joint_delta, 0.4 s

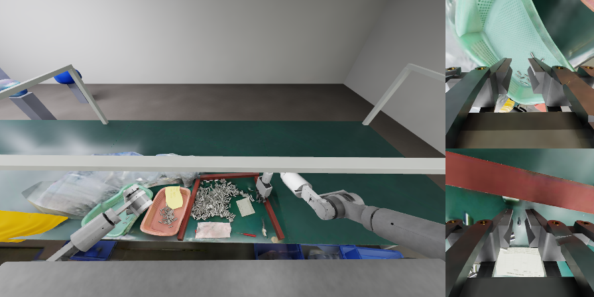R joints 137 -93 -78 -27 -2 71 82, 589 -241 20, 0 0 -100, -94 -35 0, 18. L joints 79 90 -69 -87 21 100 27, 489 533 139, 21 49 -85, -85 -33 -41, 23. Torso joints 117. Base. Camera 103 -1 966, 72 0 -70, 0 -100 -1

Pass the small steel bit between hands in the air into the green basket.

R503501500511500492500499 L500500500500500500500499 B500500500
